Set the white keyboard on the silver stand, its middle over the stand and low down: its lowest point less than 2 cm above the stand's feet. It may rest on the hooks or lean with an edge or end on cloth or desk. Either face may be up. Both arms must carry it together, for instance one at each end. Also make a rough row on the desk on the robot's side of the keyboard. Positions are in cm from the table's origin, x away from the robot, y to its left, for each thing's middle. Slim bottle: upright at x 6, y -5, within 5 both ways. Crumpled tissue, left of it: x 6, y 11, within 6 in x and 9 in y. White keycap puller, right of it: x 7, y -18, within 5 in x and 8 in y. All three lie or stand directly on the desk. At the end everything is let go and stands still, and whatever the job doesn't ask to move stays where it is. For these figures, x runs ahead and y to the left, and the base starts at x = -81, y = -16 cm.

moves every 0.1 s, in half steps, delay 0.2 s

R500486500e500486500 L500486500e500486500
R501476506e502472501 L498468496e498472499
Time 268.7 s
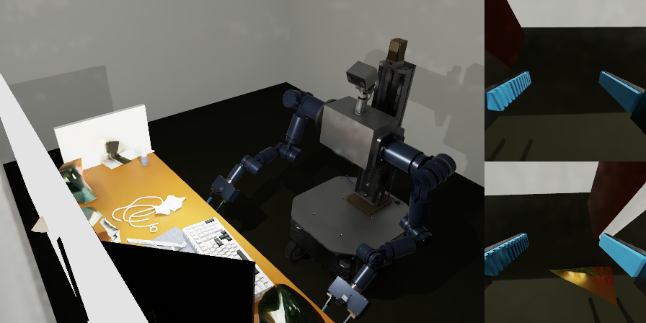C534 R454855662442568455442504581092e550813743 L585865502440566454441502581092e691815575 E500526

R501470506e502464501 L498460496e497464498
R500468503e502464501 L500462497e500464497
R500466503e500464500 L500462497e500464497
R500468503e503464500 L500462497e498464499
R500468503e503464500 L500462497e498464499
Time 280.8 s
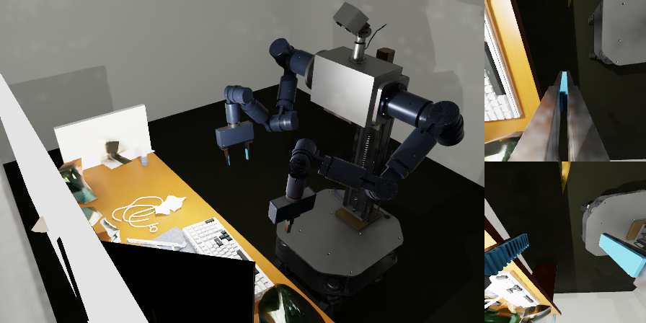C534 R490757628510598483587500549091e531726661 L537758520495599509586500550000e608697506 E478551

B519507503
B519508502
B520508502
B520508502
B520508502
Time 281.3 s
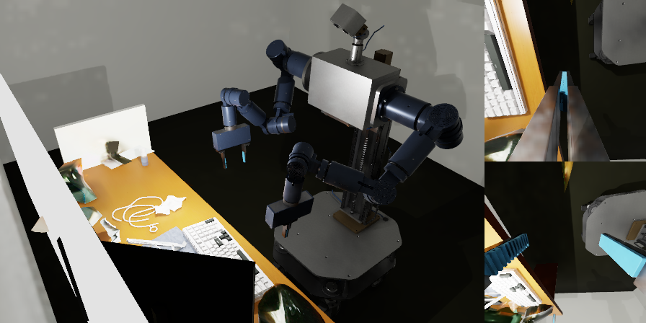C534 R487757623510598483587500550091e527726656 L534758514495599509586500551000e605697501 E478551

B520508502
B520508502
B520508502
B520507502
B520507502
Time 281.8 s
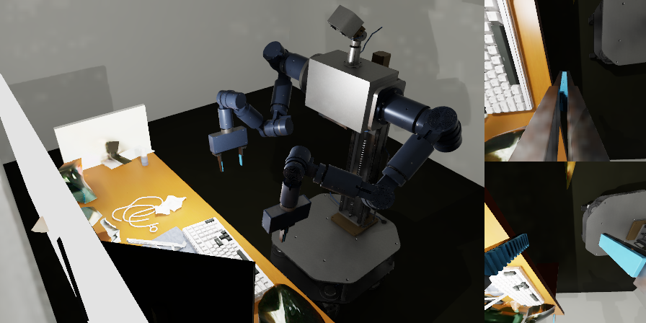C534 R484757617510598483586500550091e524726650 L532758509495599509586500551000e602697495 E478551

B519507503
B519508503
B519508502
B520508502
B520508502
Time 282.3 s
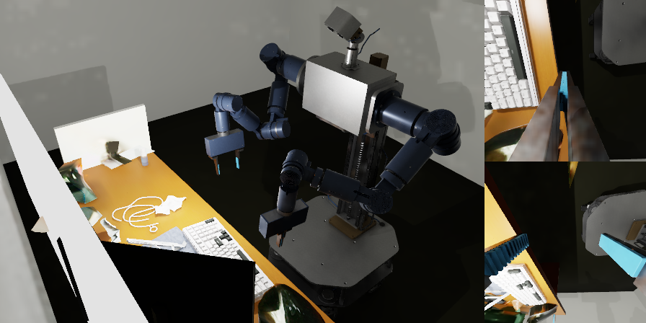C534 R480757611510598483586500551091e520726644 L529758503495599509586500552000e600697490 E478551

B520508502
B520508502
B520508502
B520507503
B520507503
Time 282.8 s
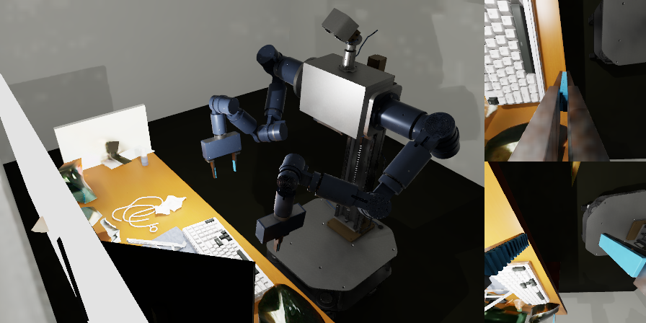C534 R477757605510598483586500551091e517726638 L526758497494599509585500552000e597697485 E478551

B519507503
B519508502
B519508502
B520508502
B520508502
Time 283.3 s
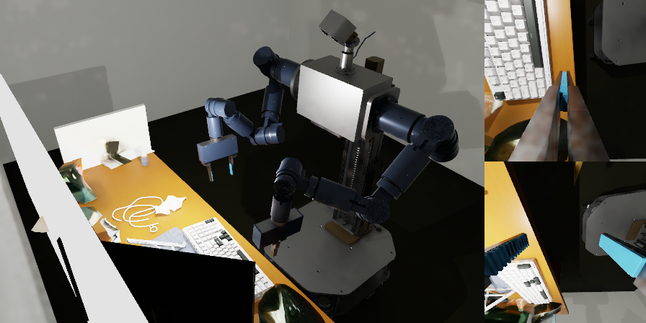C534 R474757599510598483586500552091e513726633 L523758492494599509585500553000e594697479 E478551

B520508502
B520508502
B520508502
B520507502
B520507502
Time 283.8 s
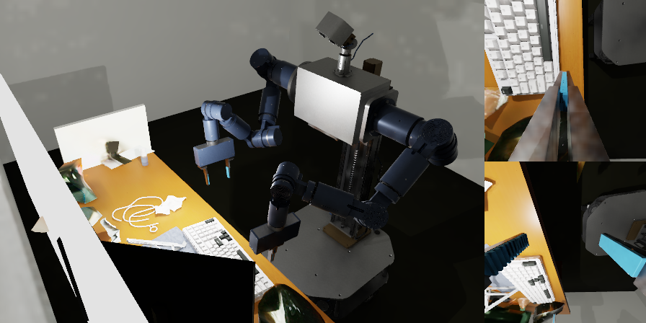C534 R471757593510598483585500552091e510726627 L521758486494599509585500553000e592697474 E478551

B520507502
B519508502
B519508503
B519508502
B520508502
